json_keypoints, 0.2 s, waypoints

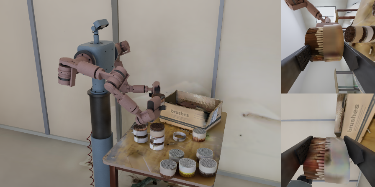R 514 -52 280, 16 99 0, -1 0 -100, 67. L 462 -3 277, 32 -95 0, 1 0 -100, 61. Camera 941 -1679 953, -32 88 -34, 94 34 0
{"right": {"points": [494.4, -170.2, 279.3, 513.9, -51.9, 323.1, 513.3, -51.6, 235.9]}, "left": {"points": [423.4, 110.4, 276.2, 462.3, -3.3, 236.3, 461.6, -3.2, 317.0]}}

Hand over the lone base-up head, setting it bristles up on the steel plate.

{"right": {"points": [494.4, -170.2, 279.8, 513.7, -51.7, 330.6, 513.4, -51.8, 228.7]}, "left": {"points": [424.3, 110.8, 277.1, 461.9, -3.2, 257.3, 462.0, -3.2, 297.0]}}
